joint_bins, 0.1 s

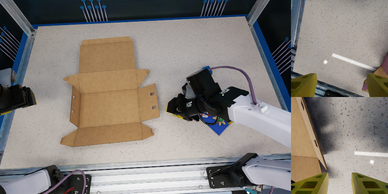R joints 27 79 41 -25 -25 51, 226 -99 65, 15 56 -81, -22 -78 -58, 26. L joints 22 78 74 -77 -5 0, 233 398 177, 13 13 -98, 33 -94 -8, 57. Camera -1 6 696, 42 -1 -91, -5 -100 -1

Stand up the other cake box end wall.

130 136 125 153 130 130 70 124 130 130 127 128 127 156
